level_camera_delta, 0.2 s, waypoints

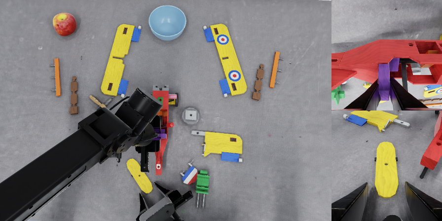R -39 749 25, -48 50 72, 83 -1 56, 47. L -18 668 160, 36 92 16, 1 -18 98, 12. Camera 766, 0 95 32, 100 0 0

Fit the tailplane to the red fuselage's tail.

R489506511500499501499 L500500500500500500488
